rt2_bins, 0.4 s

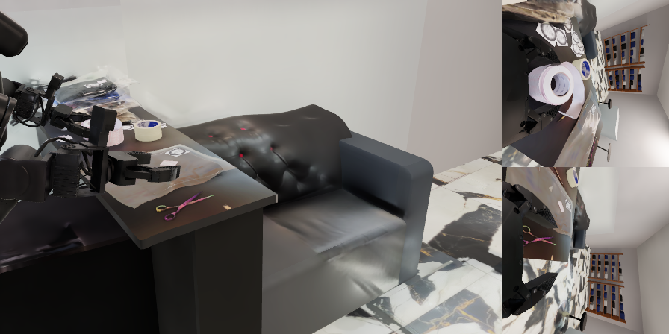R 373 -319 494, 92 30 -26, 31 -95 1, 103. L 342 286 387, 82 -37 -43, -41 -91 0, 88. Camera 52 -1306 944, 43 80 -41, 88 -48 0

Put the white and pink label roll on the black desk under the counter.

0 128 128 128 128 128 128 0 102 128 125 111 129 133 77
